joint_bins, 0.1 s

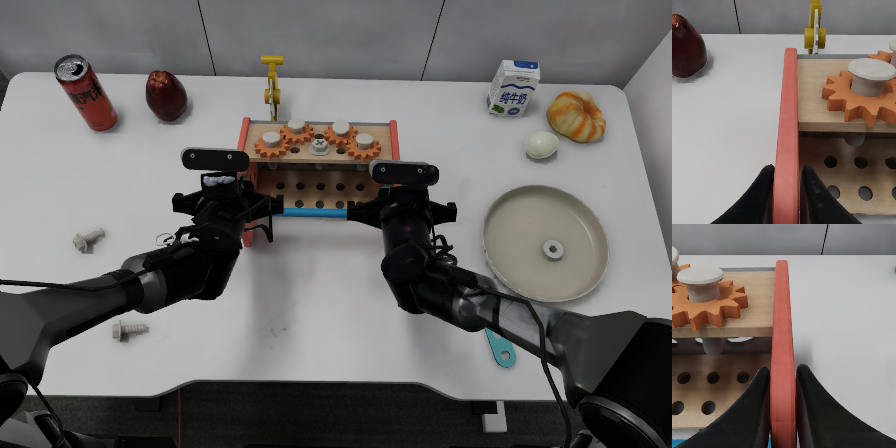R joints 49 101 -53 93 -39 -64, 376 -100 160, 84 0 -55, 1 -100 2, 10. L joints -43 95 -50 -96 -35 68, 374 131 155, 78 2 -62, 3 -100 1, 11. Camera -2 -5 851, 41 -1 -91, 3 -100 3

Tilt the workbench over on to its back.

128 128 128 128 128 128 0 128 128 128 127 128 129 0
